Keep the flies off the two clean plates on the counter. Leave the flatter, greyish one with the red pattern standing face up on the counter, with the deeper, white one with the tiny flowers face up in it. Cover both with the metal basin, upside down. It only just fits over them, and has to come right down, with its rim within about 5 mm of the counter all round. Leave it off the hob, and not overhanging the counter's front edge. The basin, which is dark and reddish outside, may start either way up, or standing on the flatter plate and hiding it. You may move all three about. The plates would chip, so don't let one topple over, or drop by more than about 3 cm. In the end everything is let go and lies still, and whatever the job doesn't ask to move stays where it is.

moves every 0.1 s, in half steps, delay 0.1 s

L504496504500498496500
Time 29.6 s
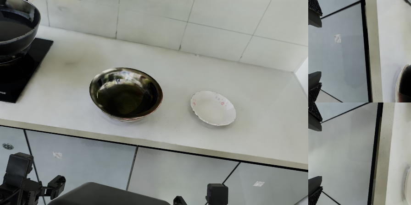C544 R566694346496561579600496508083e582679227 L449690353515557581598500482082e424681236

L509492507501496492500
L515480517503490482500
L522474520500486474500
L526466526502486470494e566522545
L526462530502484468494e553514540
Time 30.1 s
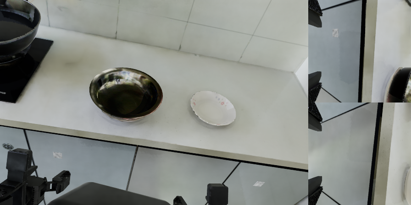C544 R566694346496561579600496508083e582679227 L455686356518554582598483489082e434685240

L524468528499484466493
L528466530501486466495
L528468528501486466495e497500508
L534468525499488466500e494500506
L534474521497488466495
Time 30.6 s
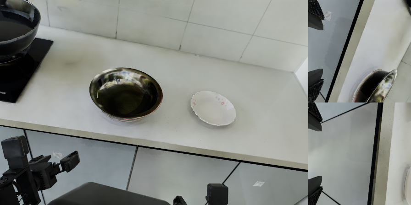C544 R566694346496561579600496508083e582679227 L461677363522548585589455503073e440687246

L534470525497488466500
L536468525497490464495e499502512
L536468525497490464500e495500510
L534472523495490466495
L536470523497492466500
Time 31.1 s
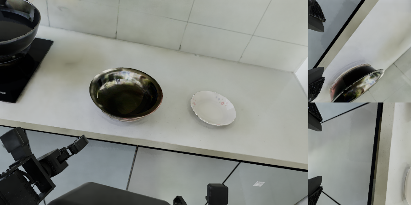C544 R566694346496561579600496508083e582679227 L469670369527543586570430514067e441687249

L536466525497492464495e499502514
L536468523495492464500e495500516
L536470523495492466495
L536468523495492466500
L536466525495494464495e500500526
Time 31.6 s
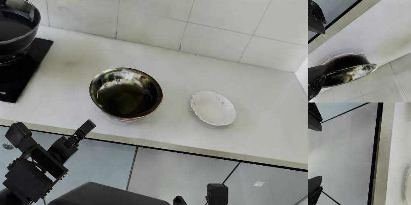C544 R566694346496561579600496508083e582679227 L477662376532537587542412522061e444687253

L536466525493494464500e496500528
L534472521494494468500
L534470519496496468500
L525478516496498476500e494500523
L517484511497498486500e481500519
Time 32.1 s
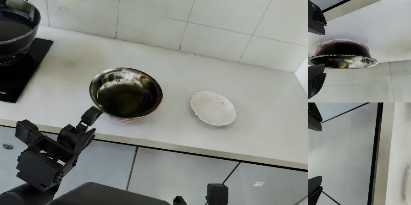C544 R566694346496561579600496508083e582679227 L484655381537532587515405528058e445687258

L510492505500500494500
L508496499
L502500500
hold
hold
L505502508500500500487
